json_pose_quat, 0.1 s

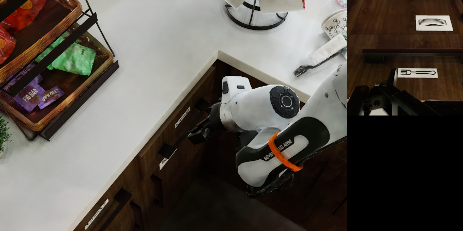R 633 100 -60, 51 28 -81, -51 86 -1, 88. Camera 79 403 920, 51 -21 -83, -39 -92 0
{"arm": {"position": [0.633, 0.100, -0.060], "rotation": [0.296, -0.253, 0.918, 0.074], "gripper": 0.088}}

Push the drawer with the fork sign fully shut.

{"arm": {"position": [0.646, 0.099, -0.074], "rotation": [0.329, -0.255, 0.905, 0.093]}}
